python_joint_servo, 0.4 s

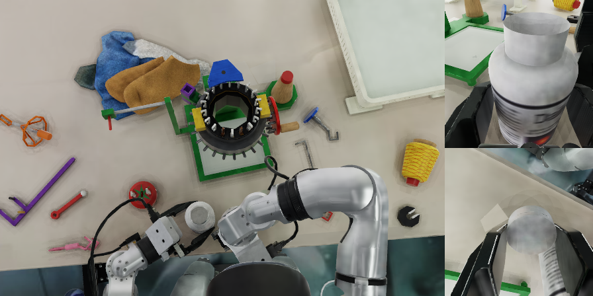R joints -109 -28 101 -22 -6 -16 60, 158 11 48, -1 -1 -100, -50 87 0, 38. L joints 20 25 3 -27 -13 4 -54, 193 76 45, 51 -83 -21, -85 -52 0, 56. Camera 90 39 927, 26 -1 -96, -4 -100 0
right.servo_j([-1.899, -0.487, 1.769, -0.377, -0.107, -0.276, 1.053])
right.gripper.move(0.038)
left.servo_j([0.347, 0.436, 0.059, -0.477, -0.234, 0.073, -0.951])
left.gripper.move(0.056)

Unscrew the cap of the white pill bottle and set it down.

right.servo_j([-1.831, -0.446, 1.821, -0.369, -0.201, -0.245, 1.022])
right.gripper.move(0.000)
left.gripper.move(0.016)
